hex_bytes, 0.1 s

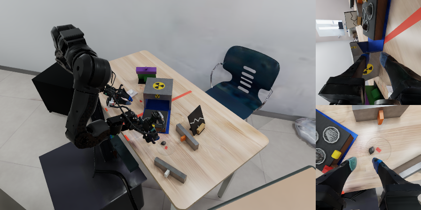R -10 756 602, 52 82 25, 43 1 -90, 35. L -155 747 832, 88 41 -23, -41 91 4, 22. Camera 825, 0 68 73, 100 0 0

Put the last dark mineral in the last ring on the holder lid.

7F68348267F28127F5A11800800800800800800C3A
